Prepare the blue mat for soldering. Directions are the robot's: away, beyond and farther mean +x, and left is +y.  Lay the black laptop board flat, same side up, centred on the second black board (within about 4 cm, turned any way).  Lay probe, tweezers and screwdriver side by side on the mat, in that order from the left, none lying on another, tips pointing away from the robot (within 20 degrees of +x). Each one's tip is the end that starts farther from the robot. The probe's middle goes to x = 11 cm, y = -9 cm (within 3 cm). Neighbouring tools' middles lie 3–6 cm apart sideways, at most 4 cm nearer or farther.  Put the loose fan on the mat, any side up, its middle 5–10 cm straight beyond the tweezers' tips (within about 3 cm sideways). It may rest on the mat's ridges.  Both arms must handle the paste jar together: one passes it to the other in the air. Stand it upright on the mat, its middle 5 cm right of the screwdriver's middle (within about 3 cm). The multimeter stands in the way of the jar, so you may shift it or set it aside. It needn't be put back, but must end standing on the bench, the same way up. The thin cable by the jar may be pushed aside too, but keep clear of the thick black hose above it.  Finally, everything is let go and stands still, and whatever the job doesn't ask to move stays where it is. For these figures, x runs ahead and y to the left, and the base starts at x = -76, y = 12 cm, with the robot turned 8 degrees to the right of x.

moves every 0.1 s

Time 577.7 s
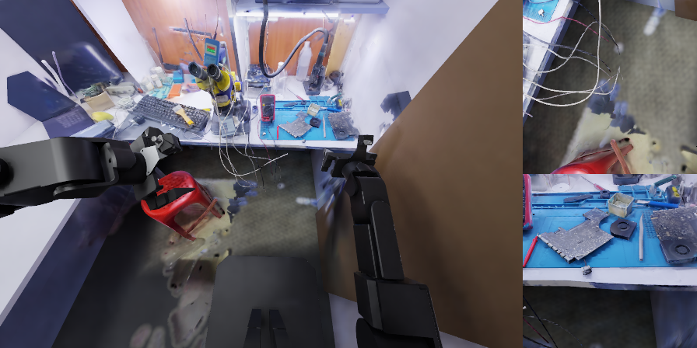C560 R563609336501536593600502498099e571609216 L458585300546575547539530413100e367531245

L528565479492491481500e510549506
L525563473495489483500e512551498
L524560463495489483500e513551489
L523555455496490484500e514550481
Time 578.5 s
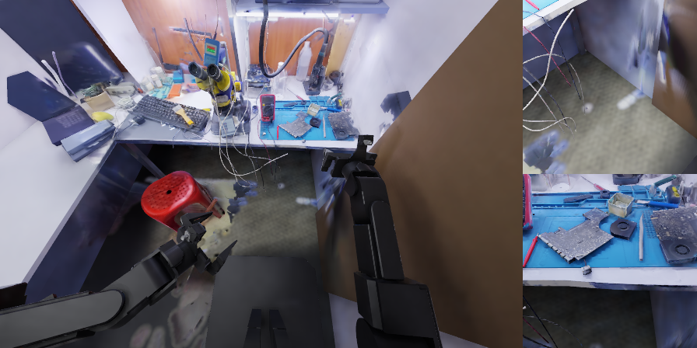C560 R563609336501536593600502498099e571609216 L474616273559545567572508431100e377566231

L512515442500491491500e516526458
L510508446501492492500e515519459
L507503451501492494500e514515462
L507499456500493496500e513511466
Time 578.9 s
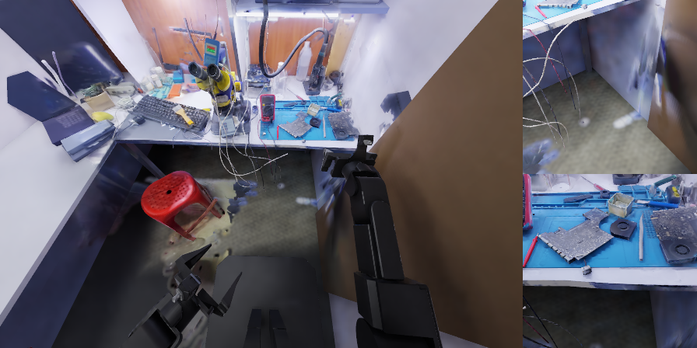C560 R563609336501536593600502498099e571609216 L477616255555534576580503440100e382574216

L506498463500495497500e511507472
L504498473500496497500e508504478
L502501482498497499500e505502486
L501502490e503501493
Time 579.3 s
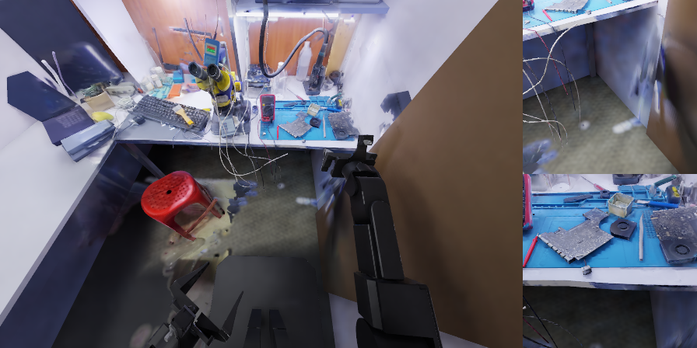C560 R563609336501536593600502498099e571609216 L478614247553531579583501445100e384576208

L501502494
L500502495
L500502495
L500503495
L500502495
L501502496
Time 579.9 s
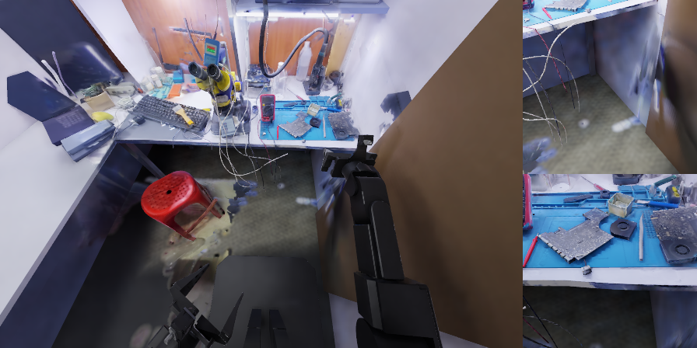C560 R563609336501536593600502498099e571609216 L478614246552532579583500445100e385576208

L501501498
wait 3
B505501499
B510501499
B515502499
B519502499
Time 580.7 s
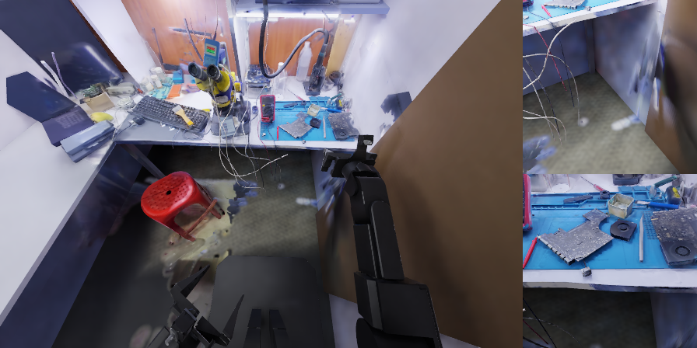C560 R563609337501536593600502498099e571609216 L479615246552532579583500445100e385576208

B520503499
B521503498
B521503498
B521503498
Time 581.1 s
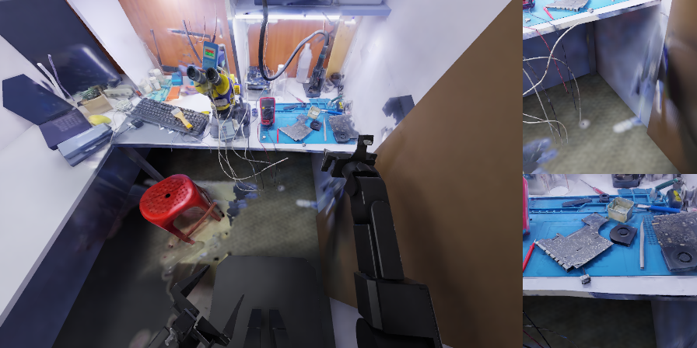C560 R564607336502536593600502497099e570606216 L478612246553532579583500444100e384573208

B521503498
B521504498
B521504498
B521504499
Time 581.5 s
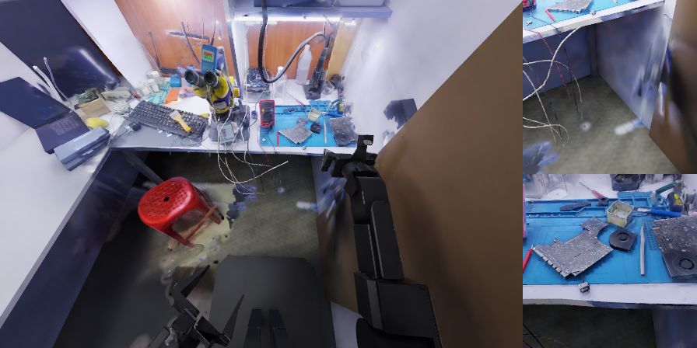C559 R565610337503536593600502496099e571609217 L479615248553532578583500444100e385576212

B521503498
B521503498
B521503498
B521503498
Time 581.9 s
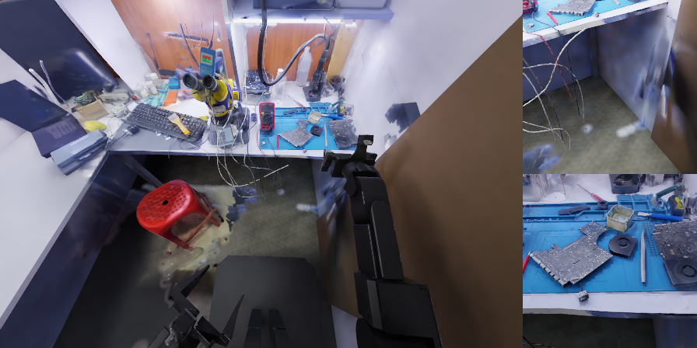C559 R567612336502536593600502497099e573612215 L481617245553532579583500444100e387579208

B521504499
B521504499
B521504498
B521503498
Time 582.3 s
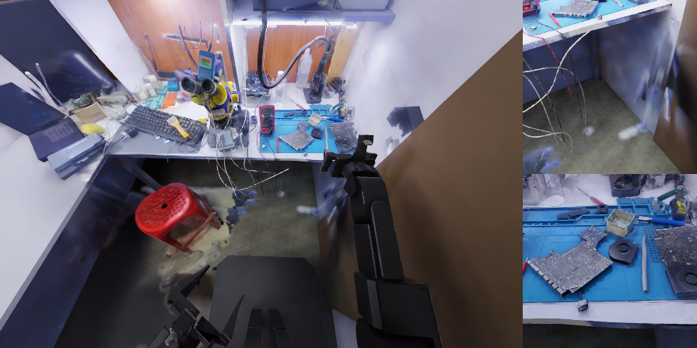C559 R565608337502536593600502497099e572608216 L480614247552532579583500445100e386575209

B521503498
B521503498
B521503498
B521503498
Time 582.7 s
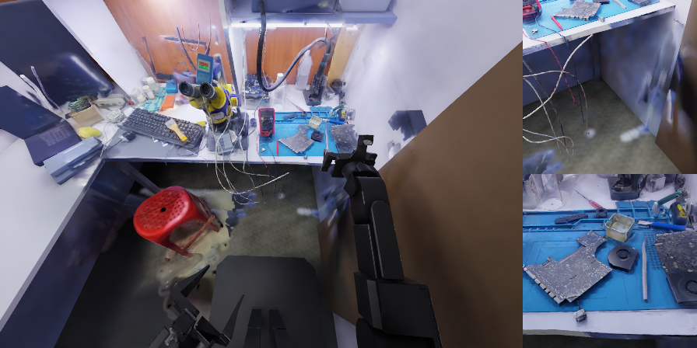C560 R567609338502536593600502497099e572609217 L481614248553532578583500444100e386576211

B521503498
B520504498
B520504499
B520504499
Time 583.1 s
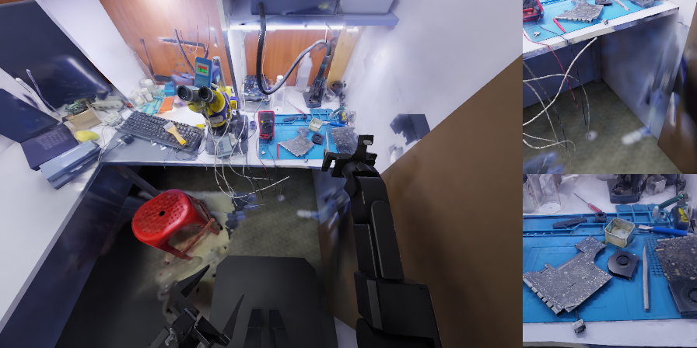C560 R564610335503536593600502496099e570610215 L478615246553532578583500444100e384577209

B521503498
B521503498
B521503498
B521503498
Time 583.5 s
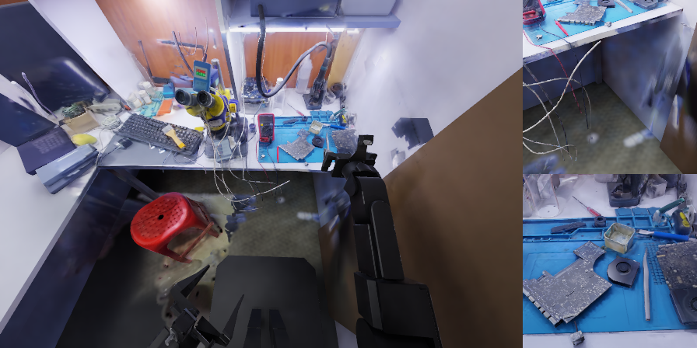C559 R565609337501536593600502498099e572609217 L480614247552532579583500445100e386576209

B521504498
B521504498
B521504499
B521503499
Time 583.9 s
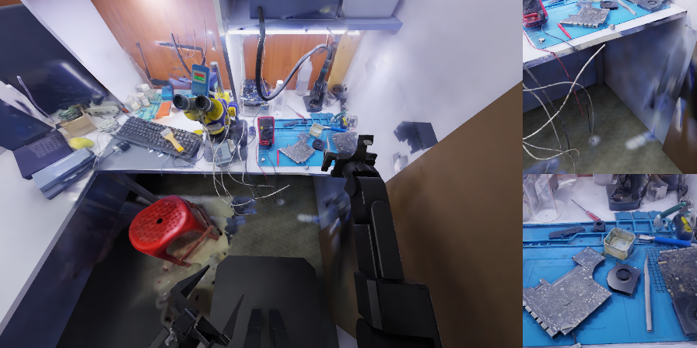C560 R564609337502536593600502497099e570609217 L478615247553532579583500444100e384576210

B521503498
B521503498
B521503498
B521503498
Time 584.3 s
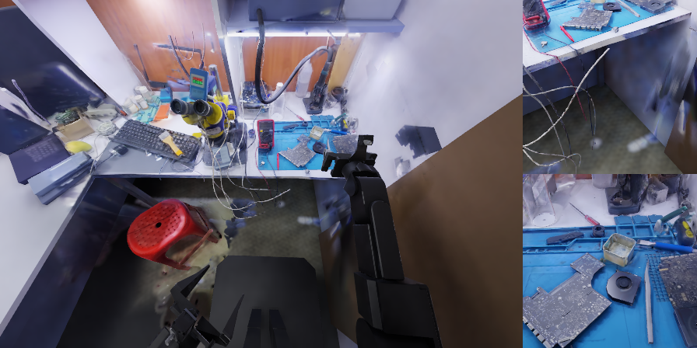C560 R564608338502536593600502498099e571608217 L479614247552532579583500445100e385575210

B521504498
B521504498
B521504499
B521503499
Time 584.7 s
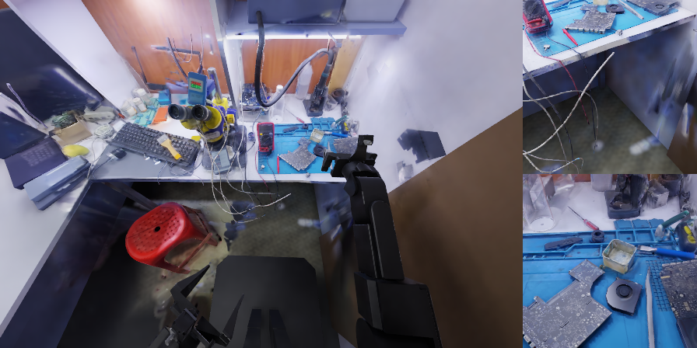C560 R564609336501536593600502498099e572609216 L480614245552532579584500445100e386576207

B521503498
B521503498
B521503498
B521504498
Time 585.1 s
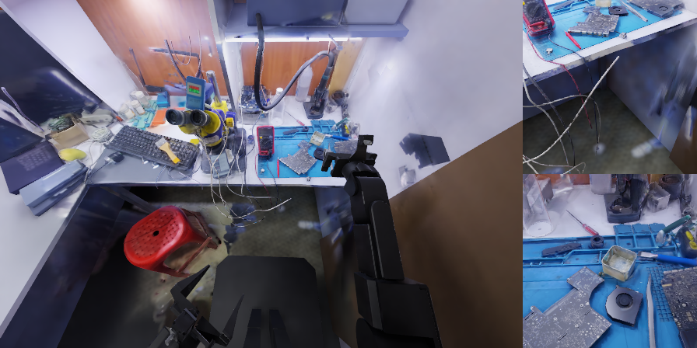C559 R563605338501536593600502498099e570605217 L478610247552532579583500445100e385572209

B521504498
B521504498
B521503498
B521503498
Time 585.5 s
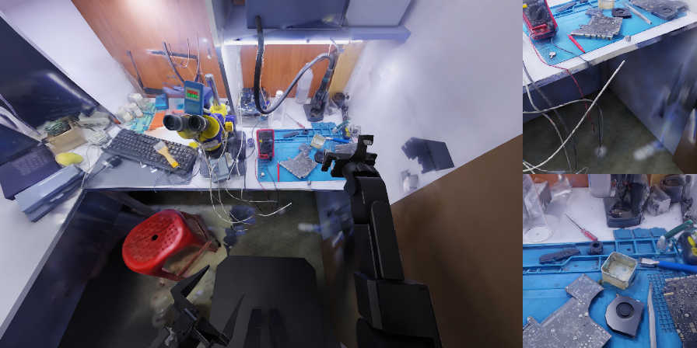C560 R563609336501536593600502498099e570609216 L478615246552532579583500445100e384576208

B521503499
B521503499
B521504498
B521504498
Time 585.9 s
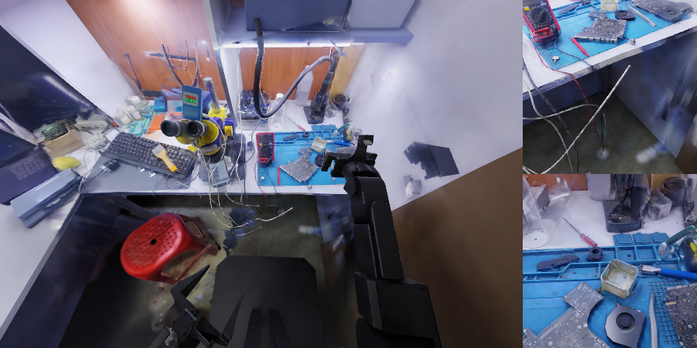C560 R565609337502536593600502497099e571608216 L479614246553532579583500444100e385575209

B521504498
B521503498
B521503498
B521503498
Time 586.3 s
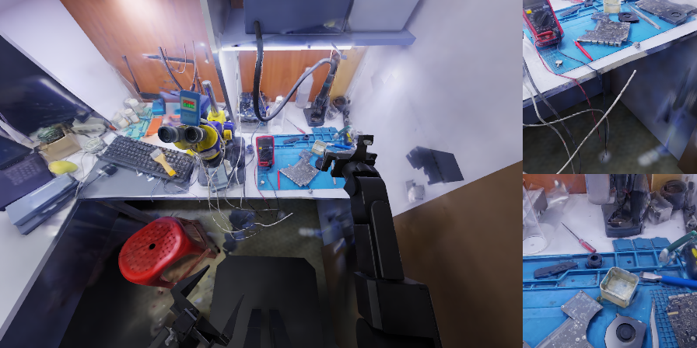C560 R567611335502536593600502497099e573610214 L482616245553532579583500444100e387577208

B520503498
B520504498
B520504499
B521504499
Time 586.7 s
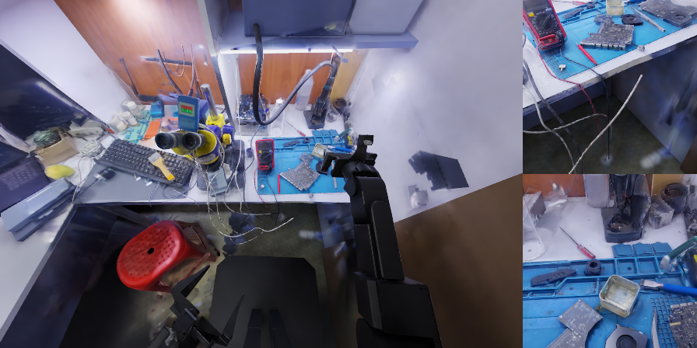C559 R565608337501536593600502498099e572608216 L480614246552532579583500445100e386575208

B521503498
B521503498
B521503498
B521503498
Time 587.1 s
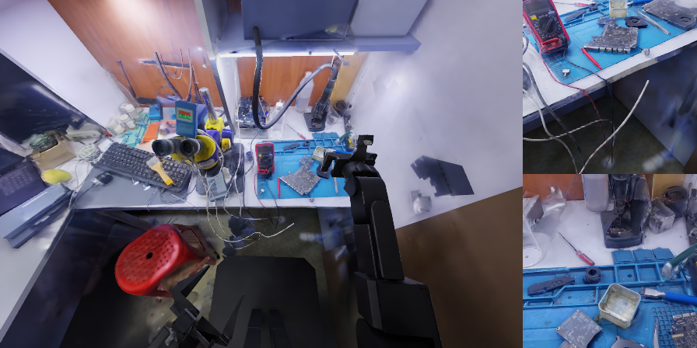C559 R565608338502536593600502497099e571608217 L479614248553532578583500444100e385575211

B521504498
B521504499
B521504498
B521504498
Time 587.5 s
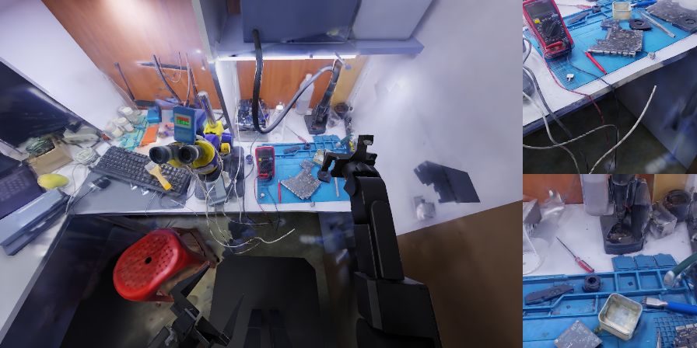C559 R565607338502536593600502498099e572607217 L480612247552532579583500445100e386574210

B521503498
B521503498
B521503499
B521503499
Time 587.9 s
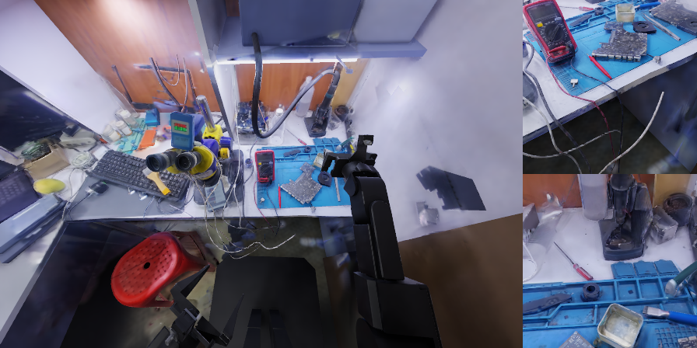C559 R565607338502536593600502497099e572606217 L480612248553532579583500444100e386573210

B521504498
B521504498
B521504498
B521503498
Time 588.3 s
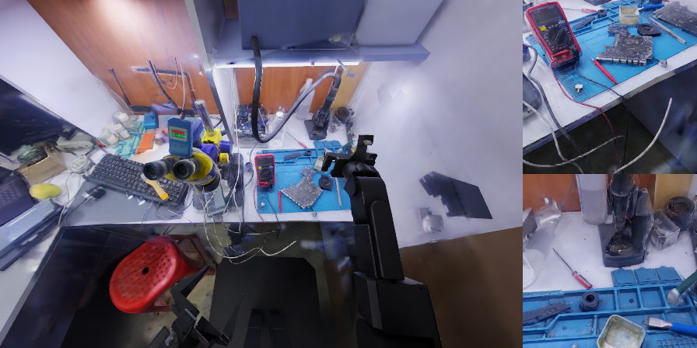C560 R565610336502536593600502497099e571610215 L479615246553532578583500444100e385577209

B521503498
B521503498
B521503498
B521504499
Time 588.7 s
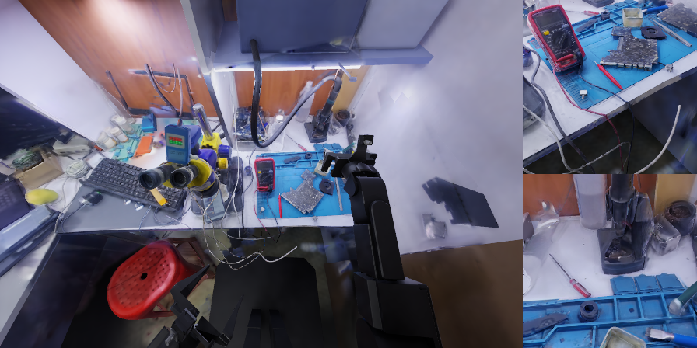C559 R560608336502536593600502497099e566608215 L474614246553532578583500444100e380575208

B521504498
B520504498
B520504498
B520503498
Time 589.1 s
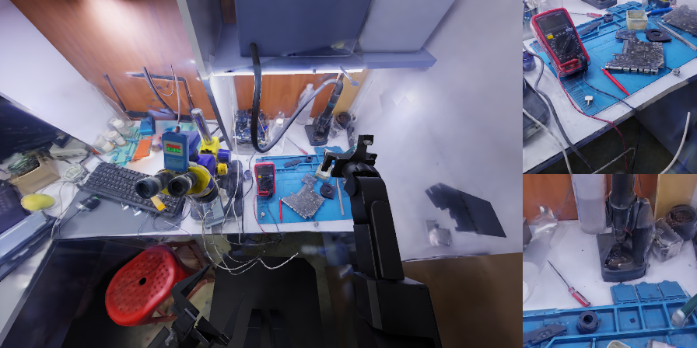C560 R566613337502536593600502497099e571612216 L480618247553532578583500444100e385579210

B521503498
B521503499
B521503499
B521504498
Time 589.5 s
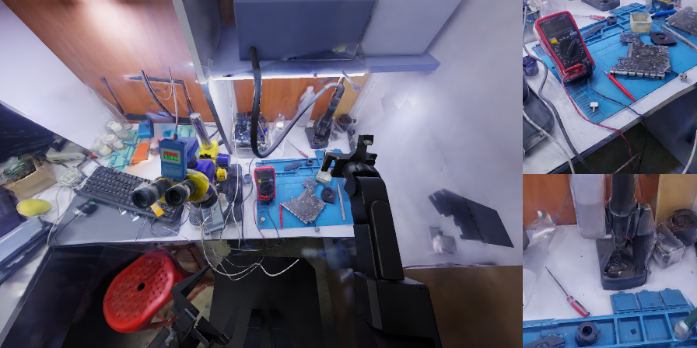C559 R566607338502536593600502497099e572607218 L481613248553532579583500444100e387574211

B521504498
B521504498
B521503498
B521503498
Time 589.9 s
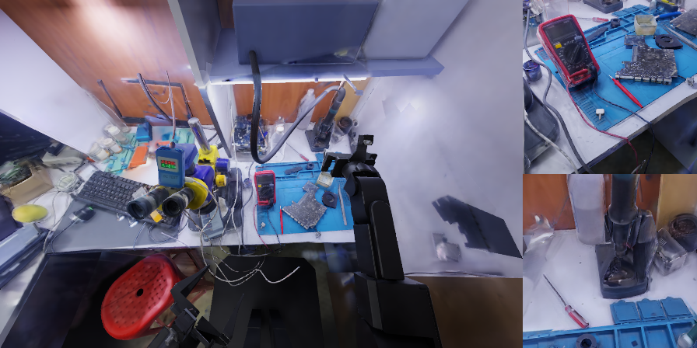C560 R564609333502536593600502497099e571608212 L479614242553532579583500444100e385575205

B521503498
B521503498
B521504499
B521504499
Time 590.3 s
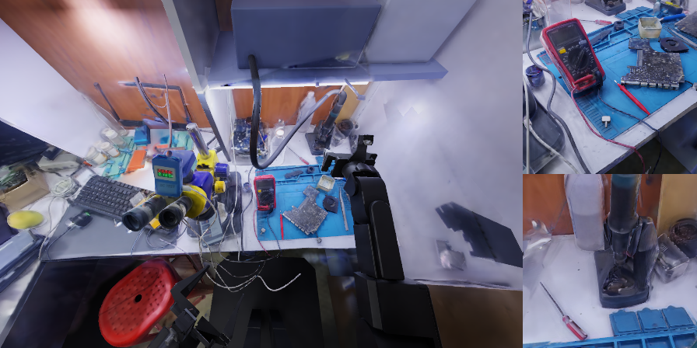C560 R564609339502536593600502498099e571608218 L479614248552532579583500445100e385575210

B521504498
B521503498
B516503499
B511502499
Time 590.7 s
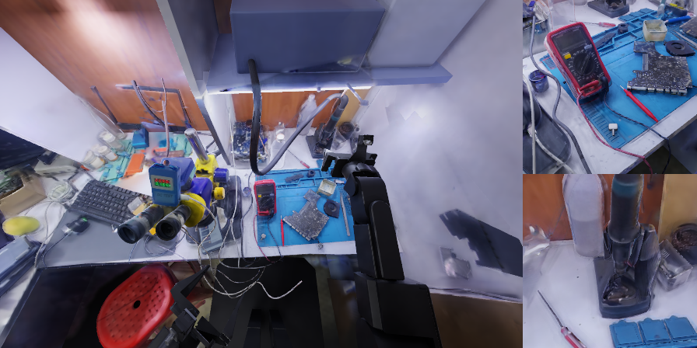C559 R562608339502536593600502497099e569607218 L477613248553532579583500444100e383575210

B506502499
hold
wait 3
R500501501e500500501
R500506501497502501500e500500503
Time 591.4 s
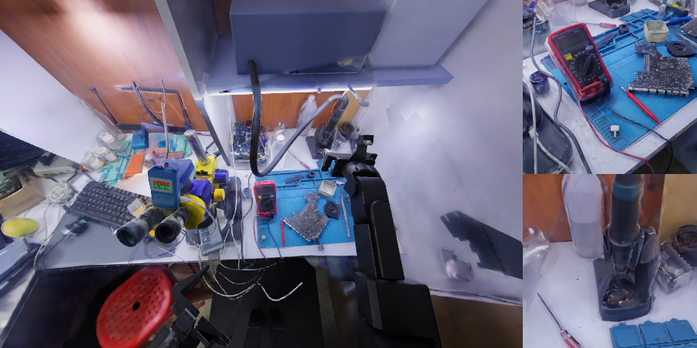C559 R563608338503536593600502496099e569608218 L477613248553532579583500444100e383575210

R499513502494505503500e500500506
R494520502492506504500e499500509
R491526503489507505500e499500513
R490530501487508506500e499500516
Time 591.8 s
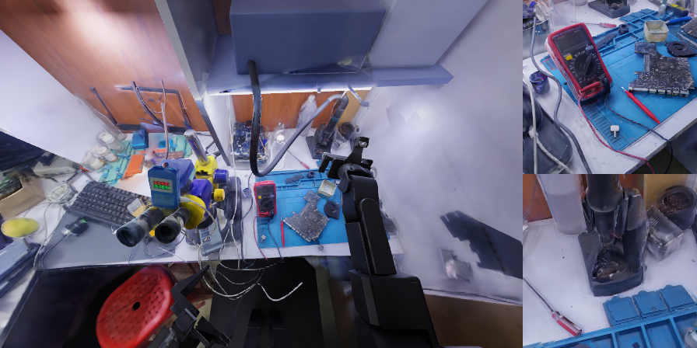C559 R563616338511548587598507483099e569608221 L477613248553532579583500444100e383575210

R487534499485509507500e499500517
R485537494484510506500e498500518
R483538491483510506500e497499519
R481538486482511506500e497499519
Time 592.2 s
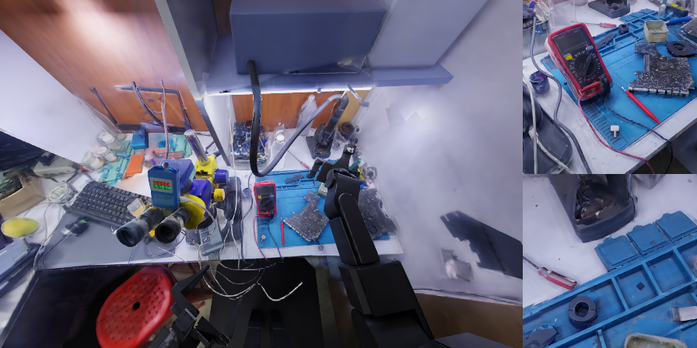C559 R560631334520568570593510464099e569608227 L477613248553532579583500444100e383575210

R480536484483511506500e496499520
R478533482483510505500e495499520
R480530479484511504500e495498519
R480525480486510504500e494498518
